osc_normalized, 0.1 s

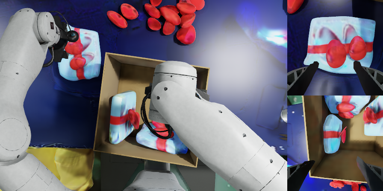R 323 -57 378, -2 -11 -99, 11 99 -11, 80. L 497 328 154, 1 -1 -100, -100 -5 -1, 67. Camera 336 -9 1098, -2 6 -100, 2 -100 -6

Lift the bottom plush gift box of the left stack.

[0.000, 0.000, 0.000, 0.000, 0.000, 0.000, -0.99, 0.001, 0.001, -0.081, -0.001, 0.004, -0.001, -0.60]
